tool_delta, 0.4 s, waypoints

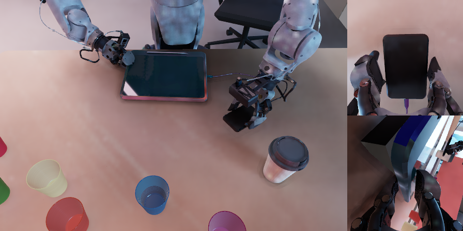R -173 574 738, 80 48 -36, 47 -88 -12, 26. L 197 536 438, -39 87 -30, -55 4 83, 72. Camera 597, 0 77 64, 100 1 0

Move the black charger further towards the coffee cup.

R500500500500500500474 L436469511501499499459
